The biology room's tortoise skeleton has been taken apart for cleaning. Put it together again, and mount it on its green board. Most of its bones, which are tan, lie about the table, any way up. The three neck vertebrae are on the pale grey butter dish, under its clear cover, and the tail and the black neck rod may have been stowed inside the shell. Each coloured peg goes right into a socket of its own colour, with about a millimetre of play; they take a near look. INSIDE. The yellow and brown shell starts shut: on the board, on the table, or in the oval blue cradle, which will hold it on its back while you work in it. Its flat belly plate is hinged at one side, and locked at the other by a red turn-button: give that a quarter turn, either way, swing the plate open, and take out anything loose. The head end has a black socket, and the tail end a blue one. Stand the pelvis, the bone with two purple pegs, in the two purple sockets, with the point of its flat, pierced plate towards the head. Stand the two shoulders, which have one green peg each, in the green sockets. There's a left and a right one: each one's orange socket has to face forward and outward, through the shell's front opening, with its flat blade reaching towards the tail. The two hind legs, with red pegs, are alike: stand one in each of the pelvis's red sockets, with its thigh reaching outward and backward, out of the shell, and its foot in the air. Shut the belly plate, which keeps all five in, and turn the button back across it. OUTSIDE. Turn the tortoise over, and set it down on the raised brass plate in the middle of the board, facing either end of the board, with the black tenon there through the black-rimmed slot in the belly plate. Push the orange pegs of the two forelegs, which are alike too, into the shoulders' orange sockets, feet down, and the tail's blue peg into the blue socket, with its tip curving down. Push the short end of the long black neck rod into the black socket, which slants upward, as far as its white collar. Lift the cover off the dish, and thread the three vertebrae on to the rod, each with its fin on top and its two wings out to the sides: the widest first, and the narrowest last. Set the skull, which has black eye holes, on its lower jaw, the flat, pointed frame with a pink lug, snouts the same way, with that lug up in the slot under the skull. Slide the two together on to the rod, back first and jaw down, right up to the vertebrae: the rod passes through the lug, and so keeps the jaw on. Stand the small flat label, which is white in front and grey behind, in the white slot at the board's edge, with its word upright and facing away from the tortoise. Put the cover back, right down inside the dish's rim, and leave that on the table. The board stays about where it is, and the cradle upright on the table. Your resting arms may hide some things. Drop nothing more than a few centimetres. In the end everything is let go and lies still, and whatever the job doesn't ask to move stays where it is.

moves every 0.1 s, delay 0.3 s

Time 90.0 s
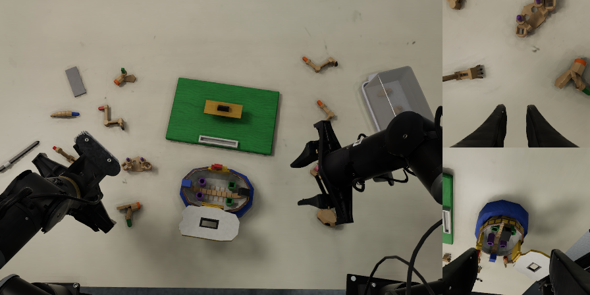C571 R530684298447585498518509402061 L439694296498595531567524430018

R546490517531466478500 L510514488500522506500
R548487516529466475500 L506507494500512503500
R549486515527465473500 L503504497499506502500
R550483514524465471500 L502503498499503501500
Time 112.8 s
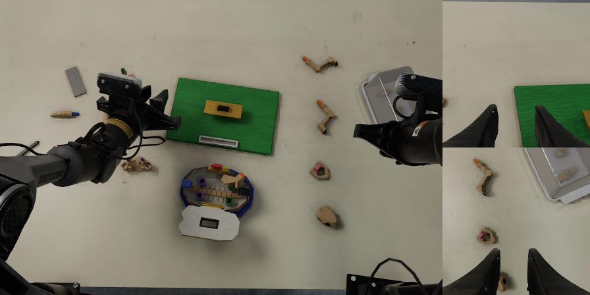C571 R567672310497594533598509482025 L463698349531551580595487471030

R506501500502497497500 L472505511501491506500
R503502502 L485502505501495503500
R502502503 L493500502500498502500
R502502503 L497499501
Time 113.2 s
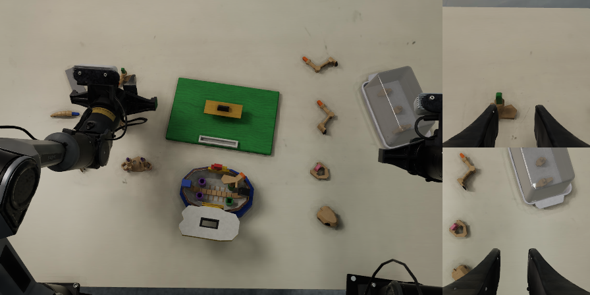C571 R574671306501592538600501494024 L447702358510551586599497490030

R502502503 L498499501
R502502502
R502502501
R501502501
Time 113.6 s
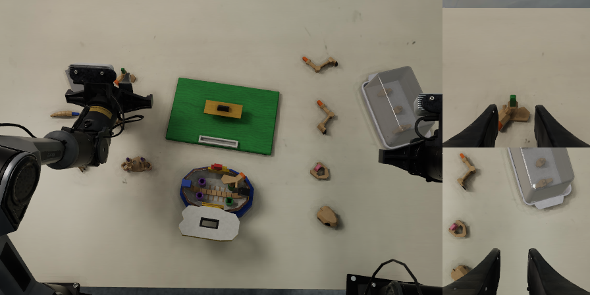C571 R574671306501592539600501495024 L445702359508551586600499492030

hold
hold
hold
hold
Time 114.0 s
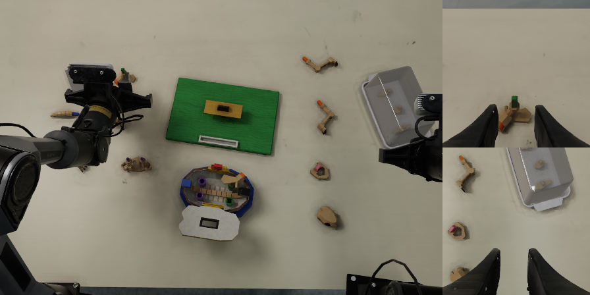C571 R575671307501592540600501494024 L445702359507550586600499492030

hold
hold
hold
hold
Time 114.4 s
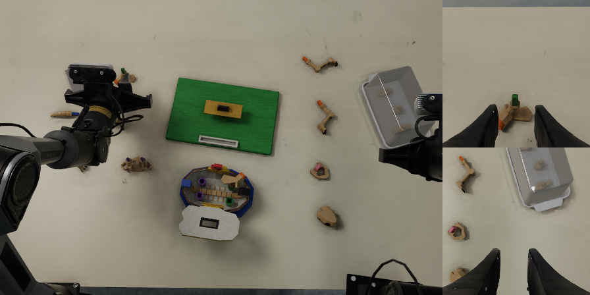C571 R575671307501592540600501495024 L445702359507551586600499492030

hold
L501502506
L501506513
L501511521
L501518525500500500500
L502519522
L502517518
L502511510
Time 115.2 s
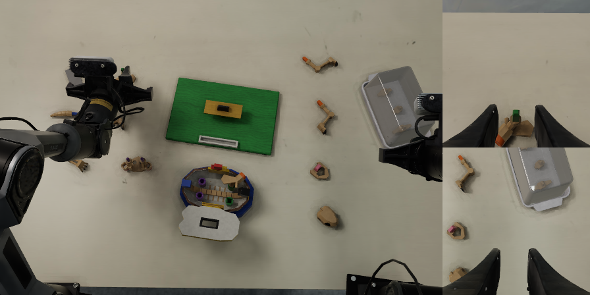C571 R575671307501592539600501495024 L445703364506550587600499494030

L502508504
L502506500
L502506499
L502506498499500500469
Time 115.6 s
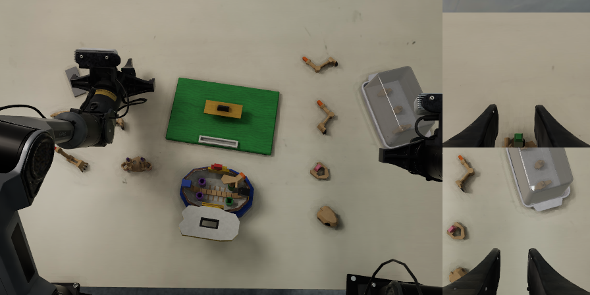C571 R575671307501592539600501495024 L445706370506549587600500494030

L502506498499500500469
L501504499499500500484
L500503499499500500495
L500503499499500500496
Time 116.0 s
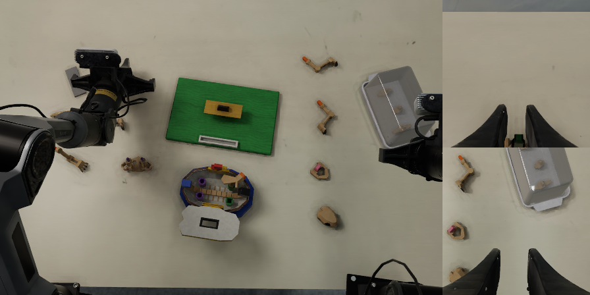C571 R575671307501592539600501495024 L445707370506549587600500494016

L500503499499500500495
L500503499
L500503499
L500502499
L500502499
L500502499
L500502499
L500502499
L500502499
L500502499
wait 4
R494496504503500502500
R488492508505499504500
R472480517512497510500
R458468524518496515500
R445454527523495520500
R439443527525494523500
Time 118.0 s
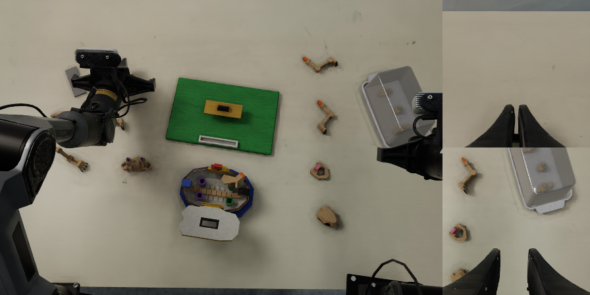C571 R574671307501592540600501495024 L445707370506549587600499494005

R438436521525494526500 L500493499
R438432515524494527500 L500485499
R440428506522494529500 L501476495497495493496
R442425501520494530500 L502466492496490486496
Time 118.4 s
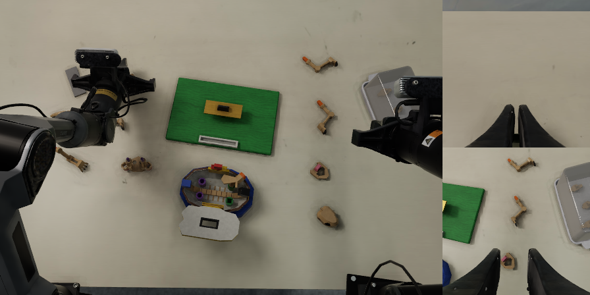C571 R556660316480579558598521505024 L445707370506549587600499494005

R447423493518494532514 L508462486494483475496
R450420487516494534514 L514461482494479467496
R457418480514493535507 L522464476492478462495
R461416476512493536500 L527465473490479461495
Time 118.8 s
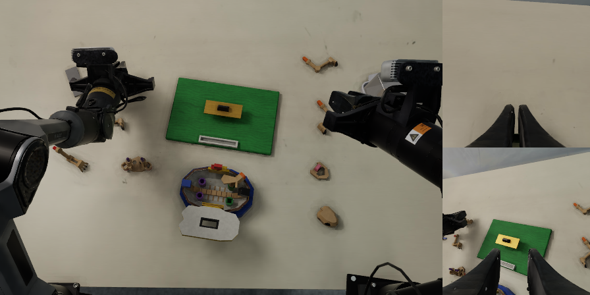C571 R536641319455556570587546519028 L445705367505557582600492500005

R468415470510492537500 L539461468490489465495
R474414466508492539500 L548457464491498470495
R478429458504489538500 L552454458493509478495
R479443451501487537500 L552453455495516485495
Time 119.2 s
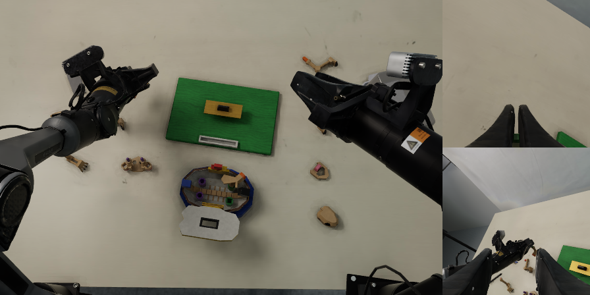C571 R521618314434526571564570533038 L452697358509566575587458527005

R479488454496488525500 L548454451496519487495
R479528461493490513500 L546454448496519485495
R483557468491492504500 L545452447492512476495
R487566471491493499500 L544450446487505470495
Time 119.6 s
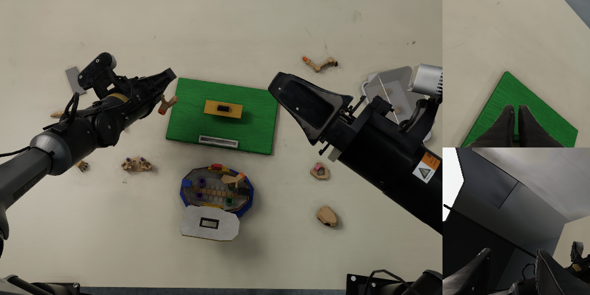C571 R510599300421496562527587541038 L468687344530571564577443528005

R497567476482497501500 L541448447483500467495
R503567480474499504500 L539447447480497465495
R509561488470503504500 L535444448479498466495
R511554492470505504500 L532443448479499466495
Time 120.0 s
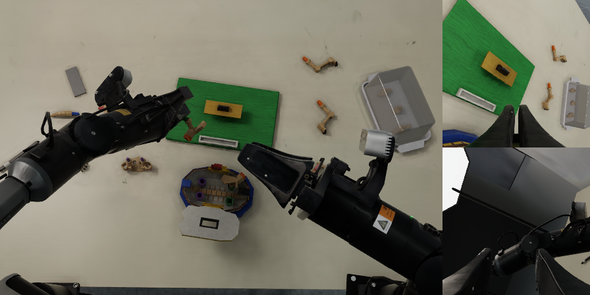C571 R503618288415499553520592534038 L483674326555568548564429528005

R510536495478505503500 L526446454482501471495
R509523497484504503500 L521451460484502475495
R506509499492502502500 L513462472490502482495
R504502499496501502500 L508470480494501486495
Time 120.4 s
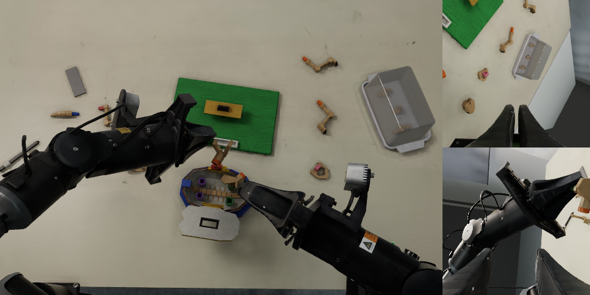C571 R505639284416514553519598503038 L494660310576555534536421549005

R502498499 L503478489499500491495
R502496499 L501484495501499495495
R502496499 L500487498502499497495
R502496499 L499488499503499497495
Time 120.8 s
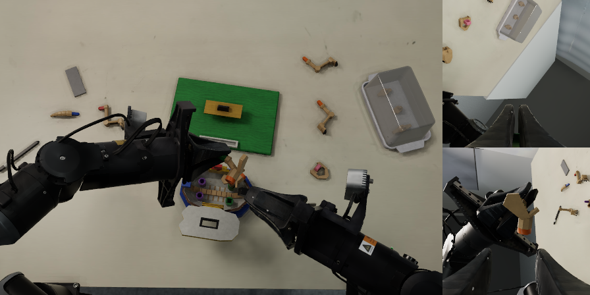C571 R506644283418519553519598493038 L499652301585546525524423559005

R502497500 L499488499503499498495
R501498500 L499488499504499498495
L499490500503499498495
L499493502
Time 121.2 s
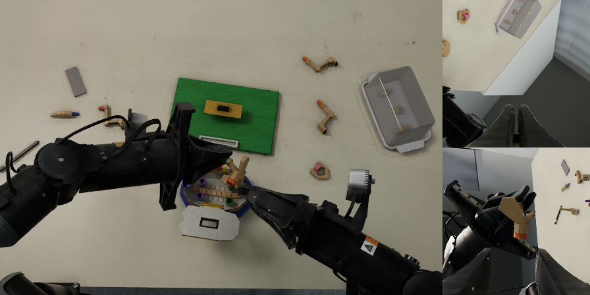C571 R507644283418519554517598492038 L499650300587544524522424561005

L499496503
L500497503
L500498502
L500498502
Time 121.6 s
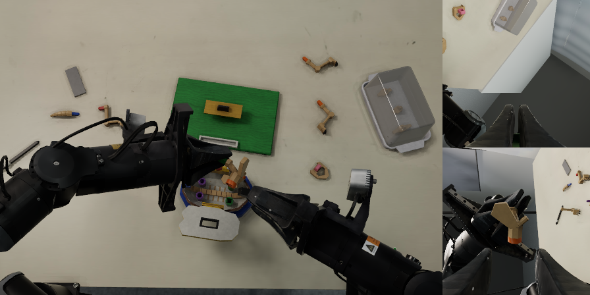C571 R507643283418518554517598493038 L499648299587542525521422560005

L500498501
hold
hold
hold
hold
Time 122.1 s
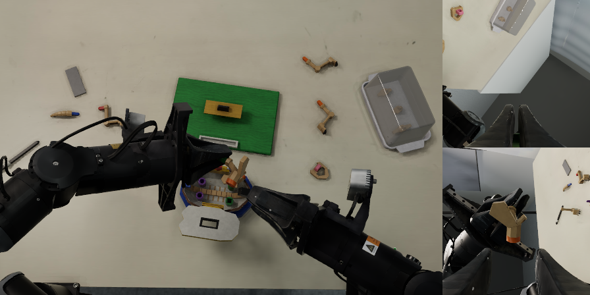C571 R507643283418518554517598493038 L499648299587542525520422559005

R497498503500498501500
R494497505500497501500
R491497505499496502500
R489497504498496502500
R486501506497497500500
R484503508498498499500
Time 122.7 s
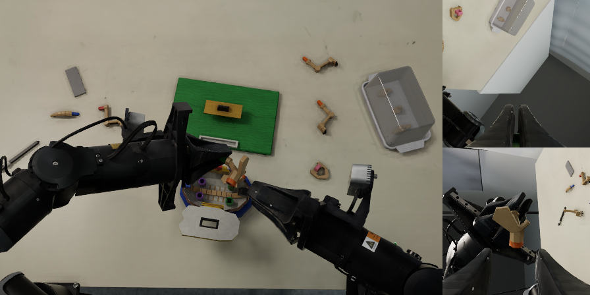C571 R506642284417517553516599494038 L499648299587542525520422559005

R483502509
R483501510
R487498507
R492495506499501503500
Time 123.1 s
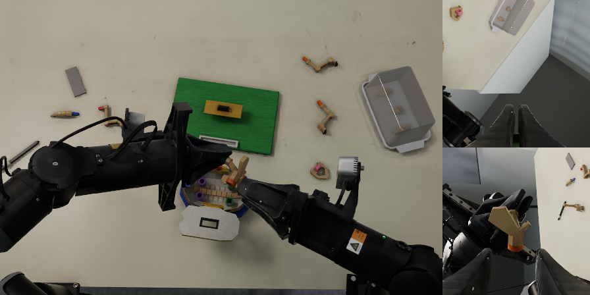C571 R503644286415519549517598492038 L499648299587542525520422559005

R496493504500501503500
R497493504500501503500
R497493504500501503470
R497494504500501503470
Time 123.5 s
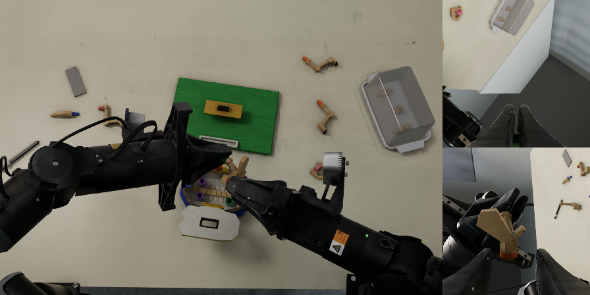C571 R500645287415521548519598491038 L499648299587542525520422559005

R498495503500501502483
R499498502500501501495
R499498501500501501495
R499498501500500501495
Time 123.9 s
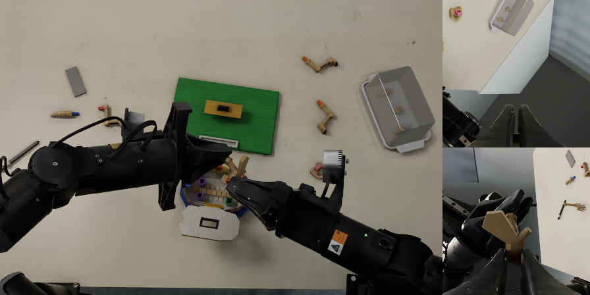C571 R500644287415519549517598492014 L499647299587542526520422559005

R499498501
hold
hold
hold
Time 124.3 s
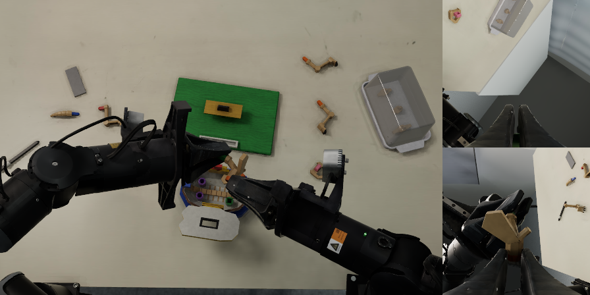C571 R499644288415519549517598491013 L499647300587542527519421559005

hold
hold
hold
L501501499500501500514
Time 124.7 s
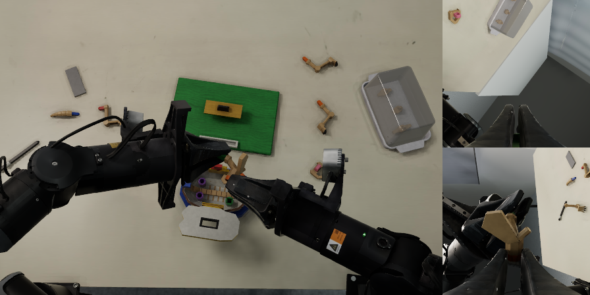C571 R499644288415519549517598491013 L499647300587542527519421559005

L501501499500501500510
L501500499500501500506
R501503499
R501503499
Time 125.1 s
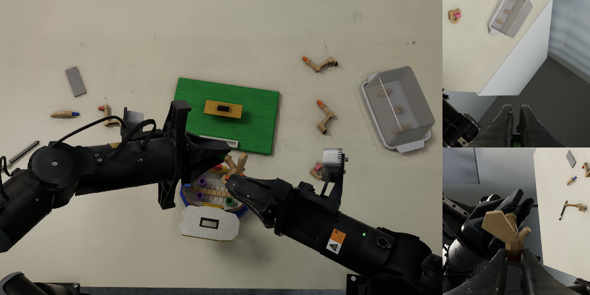C571 R499644288415518549516598491013 L499647300587541527519422559011

R502503499
R502503499 L494499500
R501504499 L489497498
R501504500 L479492495
R501504500 L471488493500498501500
R501504500 L473490494
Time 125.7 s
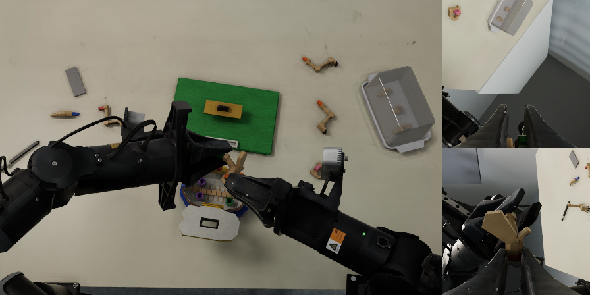C571 R499643288415518549516598492013 L499647299588541525520422559014

R501503500 L478494495
L487499498
L492501499
L495501501
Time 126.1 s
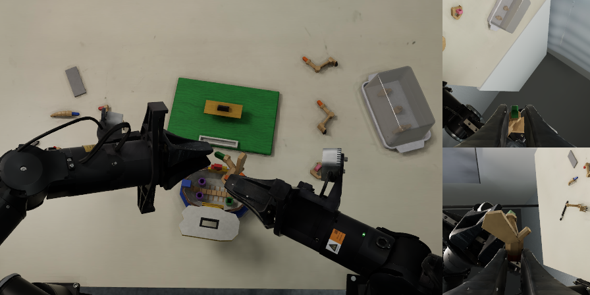C571 R499644288415519549516598491013 L492643297588541526520421558014

L496502501
L496502501
L496502502
L497502502
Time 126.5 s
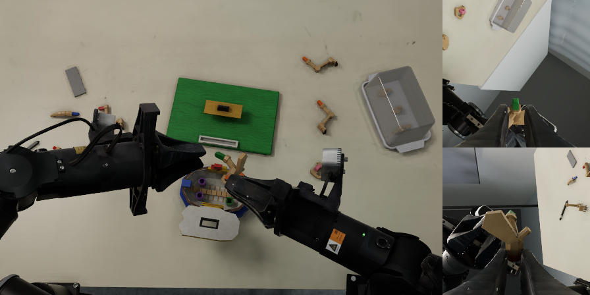C571 R499644288415519549516598491013 L490642297588541525520421558014

L498502501
hold
hold
hold
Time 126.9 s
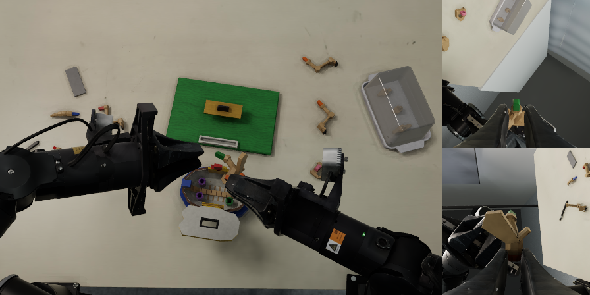C571 R499644288415519549516598491013 L489642297587541526520422559014

hold
L498506501500500501510
L496512502500500501510
L488529502499500503506
L483542502498500505500
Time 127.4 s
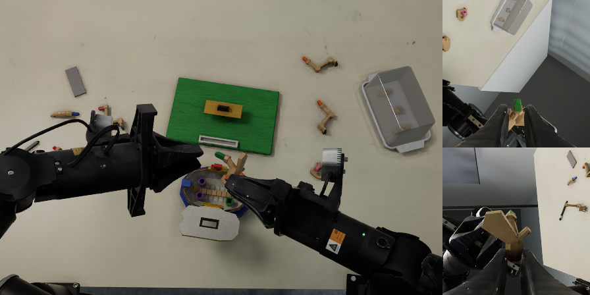C571 R499644288415519549516598491014 L489643297587542526520422559016

R496504500499499496490 L478553498497500505511
R492508499499498493490 L476559495496501505511
R484519498493495485490 L474561489496500503518
R476528498487493478490 L474560484496500502513
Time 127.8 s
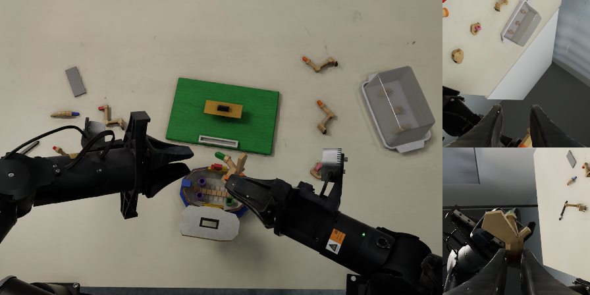C571 R499644288415519549517598491014 L484653298584546528522423560026

R475537496487489471490 L478551480497499500520
R479541494491485466490 L482543479498499498514
R487540495500480464490 L488528483499499497507
R494533497508476465490 L494517487500499497500
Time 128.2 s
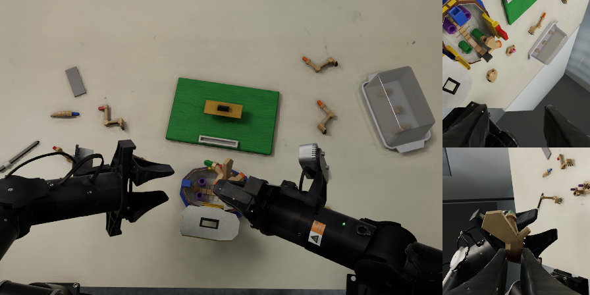C571 R495650288417534543531594485013 L475671295581552527525427564045

R501530500512473466490 L499507493
R505528502512471466490 L501502497
R510527505510470467490 L502499499
R513526506508469467490 L502499499
